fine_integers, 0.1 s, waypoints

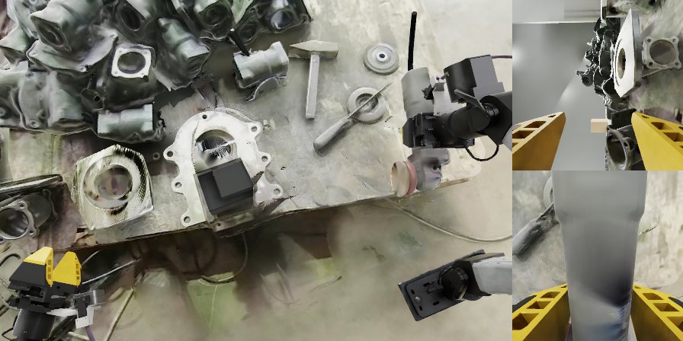R 305 -358 120, 25 -6 -97, -33 -94 -3, 55. L 321 405 158, 86 -51 -1, -1 1 -100, 74. Camera 151 86 807, 29 -11 -95, -35 -94 0
30502,-35766,11978,30527,-5234,4088,5512,32082,40461,15764,-9056,16022,-15849,7400

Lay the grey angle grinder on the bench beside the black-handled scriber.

33433,-33667,14978,29728,-8743,5086,1448,32164,40534,15748,-9092,15998,-15862,7516
